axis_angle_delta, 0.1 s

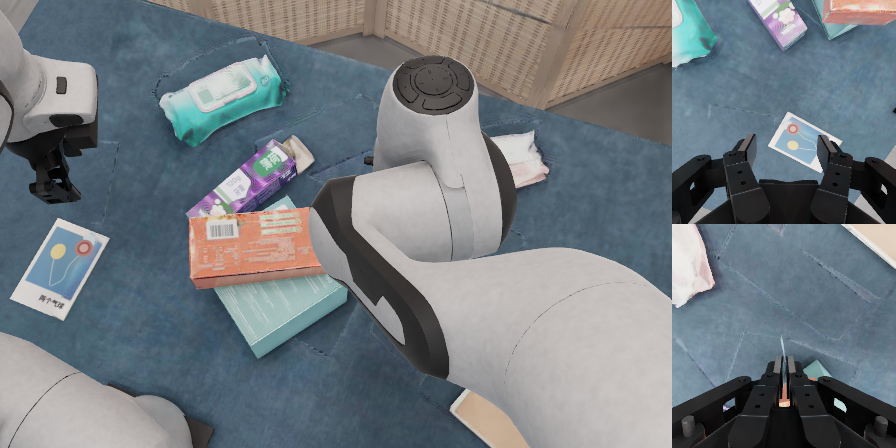R 382 15 193, 2 0 -100, -97 -25 -2, 3. L 276 432 228, 0 0 -100, -88 -48 -1, 55. Camera 42 -29 1006, 35 14 -93, 37 -93 0

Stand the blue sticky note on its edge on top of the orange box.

right position: -1.5 3.5 1.4; rotation: -0.03 0.26 0.96 5.7; gripper: 0.0
left position: 0.0 0.0 0.0; gripper: 5.6
